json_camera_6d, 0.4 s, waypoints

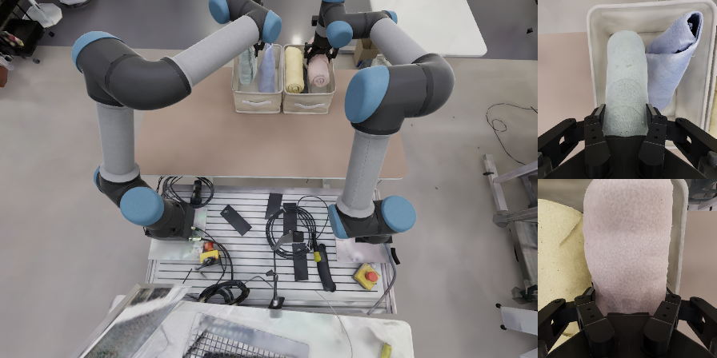R 212 -504 1075, -1 34 94, 100 0 1, 67. L -84 -514 1009, -10 35 93, 99 7 8, 49. Camera 1000, 1 -35 -94
{"right": {"position": [0.212, -0.504, 1.075], "rotation": [-0.005, -0.939, 0.343, 1.000, -0.001, 0.010], "gripper": 0.067}, "left": {"position": [-0.084, -0.514, 1.009], "rotation": [0.041, -0.935, 0.353, 0.994, 0.074, 0.082], "gripper": 0.049}}

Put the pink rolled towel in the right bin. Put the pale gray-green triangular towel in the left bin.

{"right": {"position": [0.211, -0.496, 1.093], "rotation": [-0.005, -0.936, 0.351, 1.000, -0.002, 0.010], "gripper": 0.027}, "left": {"position": [-0.085, -0.500, 1.046], "rotation": [0.025, -0.935, 0.354, 0.995, 0.057, 0.080], "gripper": 0.009}}
